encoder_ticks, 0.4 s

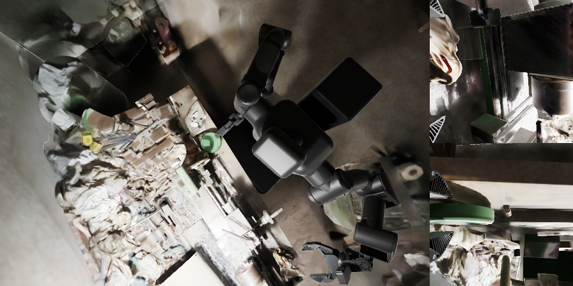R joints 86 -21 12 -136 79 23 -31, 134 -234 38, 95 -2 -32, 32 -5 95, 43. L joints 42 28 82 -150 40 67 -61, 264 428 230, 74 -33 -58, -39 -92 2, 108. Camera 282 -90 1292, -9 -10 -99, -74 67 0
3032,1812,2185,501,2944,2308,1694,43,2531,2368,2981,343,2503,2815,1351,108

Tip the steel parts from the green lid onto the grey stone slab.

3044,1794,2203,516,2933,2326,1660,44,2531,2368,2981,343,2503,2815,1351,108
